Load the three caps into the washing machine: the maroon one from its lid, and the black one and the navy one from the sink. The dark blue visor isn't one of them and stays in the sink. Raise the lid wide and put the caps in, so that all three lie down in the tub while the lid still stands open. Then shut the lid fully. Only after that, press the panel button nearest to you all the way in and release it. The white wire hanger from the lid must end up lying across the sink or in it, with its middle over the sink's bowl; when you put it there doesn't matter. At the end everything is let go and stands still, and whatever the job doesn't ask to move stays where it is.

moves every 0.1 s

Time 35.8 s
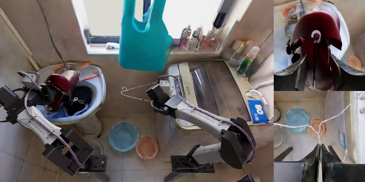C555 R532694357504575566600495500003 L399660359514532594599500486044

R461492509504480505498
R456492510505478505498
R451489513505476506498
R443490516505473506498
R439489519505472506498
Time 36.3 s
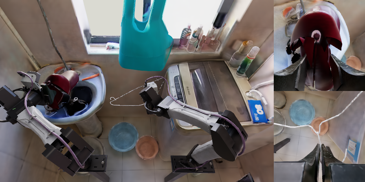C555 R519701357488579561596494528003 L399660359514532594599500486044

R443480521507476508498
R441476524509476510498
R440476525508476510498
R443477525508477509498
R441478526507477509498
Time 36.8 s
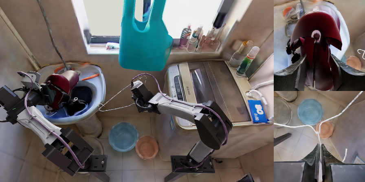C555 R506703362474579555588496548003 L399660359514532594599500486044

R440477526507476509498
R442476526507477509498
R442477526507476509498
R441478526507475509498
R444478525507476509498
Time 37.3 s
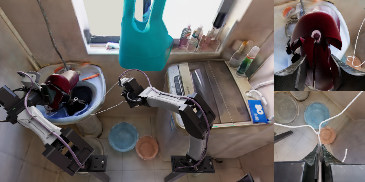C555 R490706369460579546573498568003 L399660359514532594599500486044

R444479525507475509498
R444479525506475509498
R446478523506476508498
R452482525506477506498
R459488527505478504498
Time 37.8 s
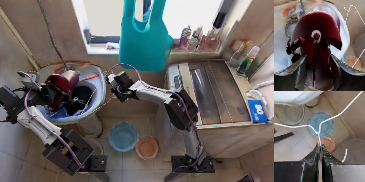C555 R473707378447576537555498583003 L399660359514532594599500486044

R470488521504482503498
R473491524504483502498
R473491527504482501498
R475487525504485503498
R476491525504484502498
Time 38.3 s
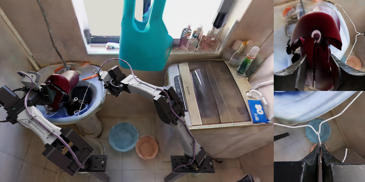C555 R464710387443576530542495591003 L399660359514532594599500486044

R478493522502484501498
R477490522503485502498
R483496516502486501498
R489498510501487500498
R489496508501488502498
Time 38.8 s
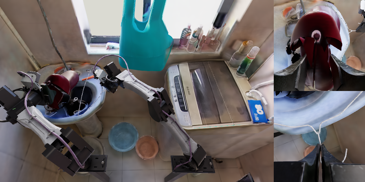C555 R457713395441577525530493595003 L399660359514532594599500486044

R493498505501491502498
R496498502501493502498
R495495502501494504498
R493493504502495505498
R493494504502495505498
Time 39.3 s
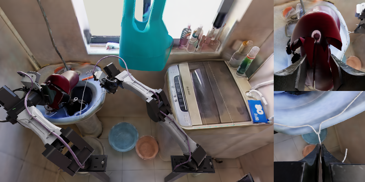C555 R457717395442578522527493596003 L399660359514532594599500486044

R494497504502496505498
R494500504502496505498
R493498505502496505498
R495494504502497504498
R496494504502497504498
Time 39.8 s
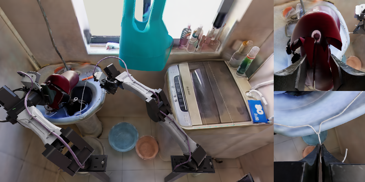C555 R456718395440577522526493596003 L399660359514532594599500486044

R497494504502497503498
R497494504502497503498
R497494504502497503498
R497494503502497503498
R497494503502498503498
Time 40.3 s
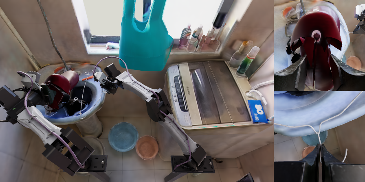C555 R456718396439577520525494597003 L399660359514532594599500486044

R497494503502498503498
R497494503
R497494503
R497494503
R497494503
R497494503
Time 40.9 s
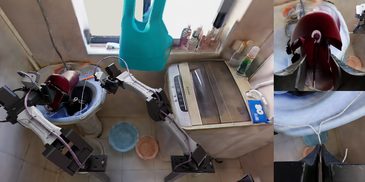C555 R456719396438576519523495597003 L399660359514532594599500486044

R497494503502500501522
R497494503502500501522
R497494502502501501517
R498495501
R499496500
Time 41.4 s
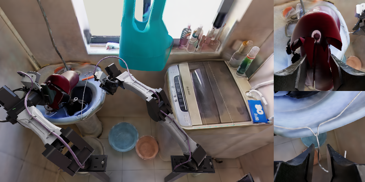C555 R455718397437575520523493597024 L399660359514532594599500486044

R499496499
R500496499
R501478498501500504500
R502460498503500509500
R509444494503501511500
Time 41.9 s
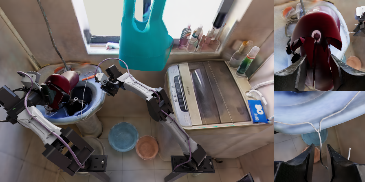C555 R458720394439577519524494597024 L399660359514532594599500486044

R511424496505503515500
R519425498504507512513
R527438497501510508514
R534458492498512503508
R528477492496510500500
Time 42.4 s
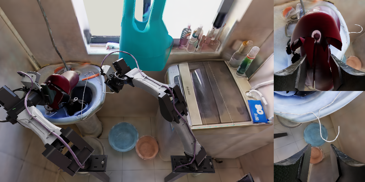C555 R467701391435572526532495595037 L399660359514532594599500486044

R531482491496511498510
R535480490495513497510
R545478486494515496506
R537475490495512497500
R539475489495513496510
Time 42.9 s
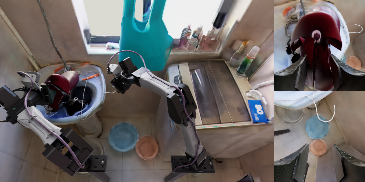C555 R478696388441575531544497590048 L399660359514532594599500486044

R542480486494513495510
R549484479491515493507
R541486483492512494500
R542483483493513495510
R544485481492513494510
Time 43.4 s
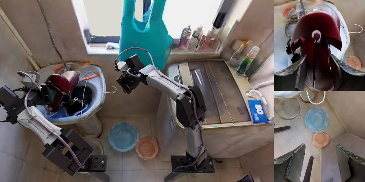C555 R490690384450580534555499583064 L399660359514532594599500486044

R551485476491515493506
R542486481492512494500
R543485480492513494510
R544486478491513493510
R550487475490515492507
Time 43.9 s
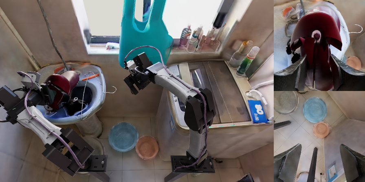C555 R504685380460585535567501575076 L399660359514532594599500486044

R543488477492512493500
R544488476492513493510
R546488475491513493510
R551487473490515492506
R544489476491512493500
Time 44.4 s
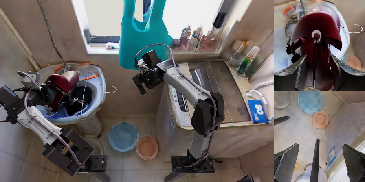C555 R518680376471589535577500564086 L399660359514532594599500486044

R544495473490513492500
R545502470489513490500
R548506469489514489500
R551505468489515489500
R552504468490516489500
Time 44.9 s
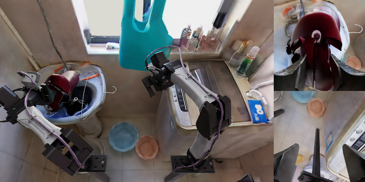C555 R530681371483593531584497554086 L399660359514532594599500486044

R550502469490515489500
R550503469490515488500
R551503468489515488500
R549504467489515488500
R551503466489515488500
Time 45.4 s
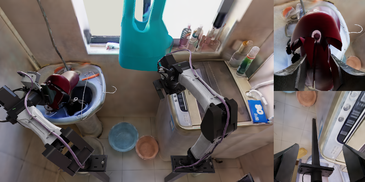C555 R547684366500597526592490537086 L399660359514532594599500486044

R551503465489515488500
R548502465489515488500
R549502464489515488500
R549502464488515488500
R547501464488514488500
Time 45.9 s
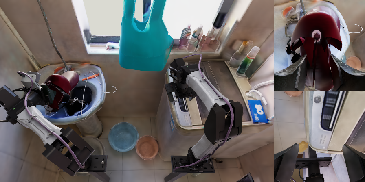C555 R563687360514598517596482522086 L399660359514532594599500486044

R548501464488514488500
R547502462488514487500
R544501463488514488500
R537506467489511490500
R531512471491508492500
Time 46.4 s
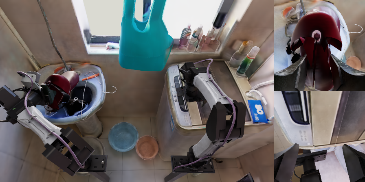C555 R578691354527596505596473508086 L399660359514532594599500486044

R521509475492505494500
R515510484496502496500
R511510491498501497500
R511513491498500497500
R511512491498500498500
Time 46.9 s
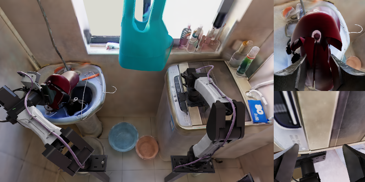C555 R582697351529596501595471506087 L399660359514532594599500486044

R510509492498500498500
R509507492497500498500
R507503492497500498500
R507504491496500498500
R507506490496500498500
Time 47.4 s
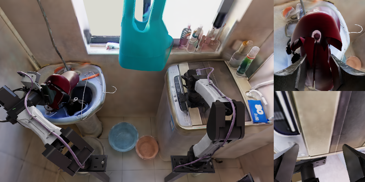C555 R583701352529596503595471505087 L399660359514532594599500486044

R508508489495500498500
R507508488495500498500
R507505489495500498500
R506503489495500498500
R506501489495500498500
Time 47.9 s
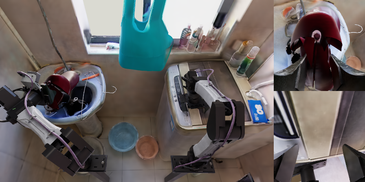C555 R584703352529596504595471505086 L399660359514532594599500486044

R506501489494500498500
R506501489494500498500
R506501489495500498500
R506501489495500498500
R506501489495500498500
R506501489495500498500
R506501489495500498500
R505501489495500498500
R505501489495500498500
R506501489495500498500
R510499489495500497500
R513498490495500496500
R514497490495500495500
R518493490495500492500
R521490491495500490500
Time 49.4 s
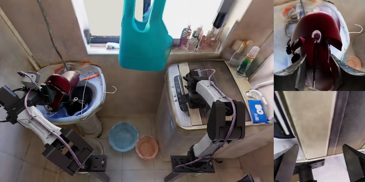C555 R586702351530595503595470505087 L399660359514532594599500486044

R519490491496500490500
R515491492496500492500
R511493492496500493500
R511493493496500494500
R511493493496500494500
R511493492496500494500
R511493493496500494500
R510493493496500494500
R510493493497500494500
R510493493497500494500
R510494493497500494500
R509494493497500494500
R509494493497500494500
R510494493497500494500
R510494493497500494500
R510494493497500494500
R510494493497500494500
R518490493497500489500
R527486493497500484500
R526483493497500484500
R525480493497500484500
R525476493497500484500
R525472493497500484500
R525467493497500485500
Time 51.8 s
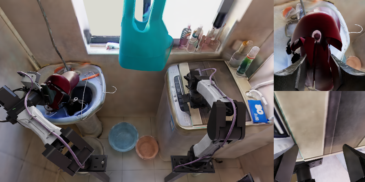C555 R587701351532595502594468506087 L399660359514532594599500486044

R525464493497500485500
R526460493497500486500
R526458493498500487500
R527457493498500487500
R528458493499500487500
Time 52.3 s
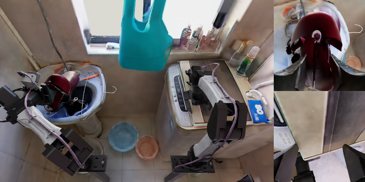C555 R587693351532595500595468506087 L399660359514532594599500486044

R529458493502500488500
R530458493504500488500
R531456492507500488500
R531454492508499488500
R532454492508499488500
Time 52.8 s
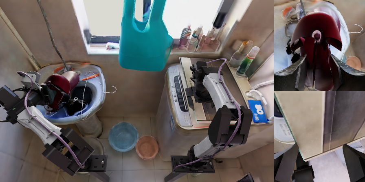C555 R587686351529596504596471504087 L399660359514532594599500486044

R533456492508499488500
R534458492508500488500
R534459492508500487500
R535459493508500487500
R536460493508500487500
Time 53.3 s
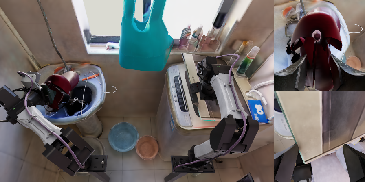C555 R589676350525596513597474501087 L399660359514532594599500486044

R537460493508501487500
R537461493508501486500
R538461493508501486500
R539462493509501486500
R540463493509501486500
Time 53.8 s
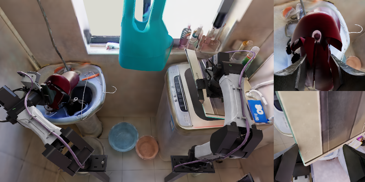C555 R592666350521595523598479499087 L399660359514532594599500486044

R540463494509501485500
R541464494508501485500
R541465494507501485500
R531474495505500489500
R521483496503499492500
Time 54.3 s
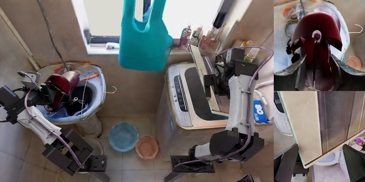C555 R596659350518593532598482497087 L399660359514532594599500486044

R512495497501496491500
R504503498501494490500
R498509499501492489500
R491513503502491490500
R488513511508491489500
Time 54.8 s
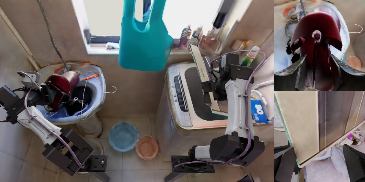C555 R598663343528593523595470505087 L399660359514532594599500486044

R486513519515491489500
R491503525520491488500
R498491529524491487500
R505476532526491492500
R506468532526489497500
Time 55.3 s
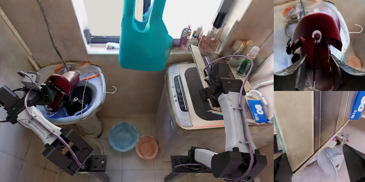C555 R600665341546584530586450509087 L399660359514532594599500486044

R507461532526488502500
R511453530527488504500
R520441529530489503500
R526435527532489502500
R530436526533492502500
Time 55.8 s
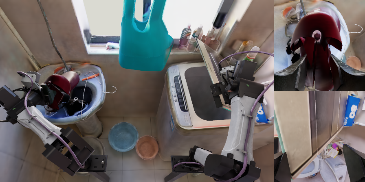C555 R609653341537580547590456503087 L399660359514532594599500486044

R532438525533493503500
R534441527533493504500
R535443529534493505500
R535447530534493505500
R535449529534494504500
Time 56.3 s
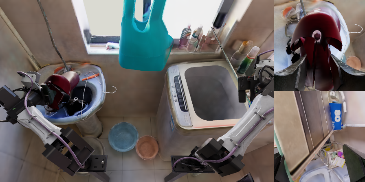C555 R625640339535570562593467484087 L399660359514532594599500486044

R537452529534496503500
R540453528534498503500
R530458529530497499500
R535457529530499497500
R539456528531500497500
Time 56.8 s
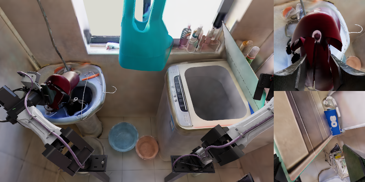C555 R634636339534563570594482471087 L399660359514532594599500486044

R536458528529499496500
R538459527527499494500
R535461527525498493500
R535462526524498493500
R529464526521496492500
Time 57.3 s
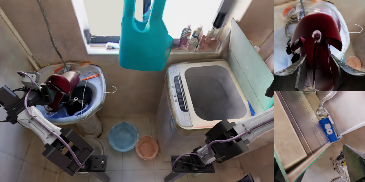C555 R645633339539554575590493458087 L399660359514532594599500486044

R525466525520495492500
R522467525519495491500
R522467524519494492500
R520468524518494492500
R519469523518493492500
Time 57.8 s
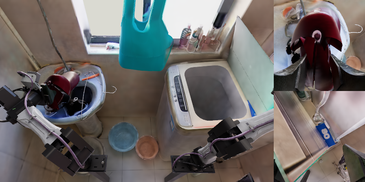C555 R651631340543549576588497452087 L399660359514532594599500486044

R518469523517493492500
R517470523517493492500
R516470522516493492500
R512471522515492491500
R509471522514491491500
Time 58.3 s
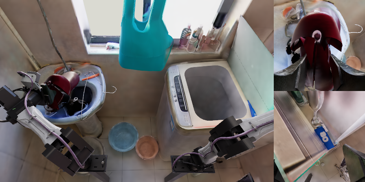C555 R654631340546546576586499449087 L399660359514532594599500486044

R508472522513491491500
R507472522513491491500
R507472522513491491500
R507472522513491491500
R507472521512491490500
R504473521511490490500
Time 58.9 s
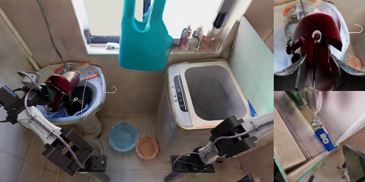C555 R656630341546544577585502448087 L399660359514532594599500486044

R502474519510490490500
R501476516508491490500
R500479513506492490500
R500483510504494492500
R500488506503496494500
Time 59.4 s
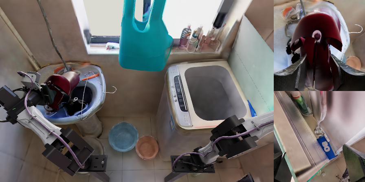C555 R657626345543536583589501454087 L399660359514532594599500486044

R500492503501498495500
R500495501500499497500
R500498499
R500498499
hold
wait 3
